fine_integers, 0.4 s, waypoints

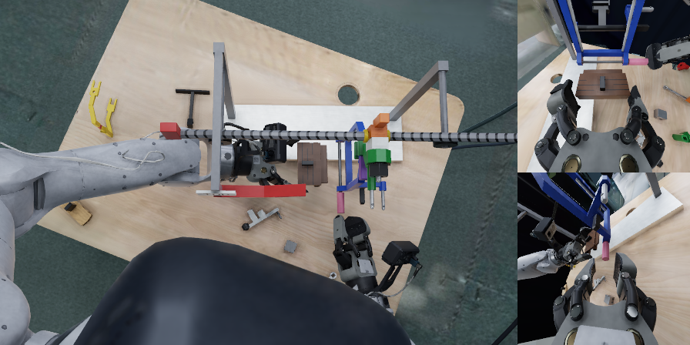R 311 -121 122, 82 54 -18, 26 -65 -72, 33. L 386 -10 111, 36 -89 -27, -93 -38 2, 92. Camera 193 9 1092, 15 6 -99, 37 -93 0
31074,-12064,12230,-19192,2293,-12367,3327,38567,-1031,11053,17300,-11487,12907,9207

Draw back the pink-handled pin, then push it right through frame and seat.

31050,-12082,12206,-19191,2306,-12362,3227,39046,-2303,11150,17233,-11631,12969,5146
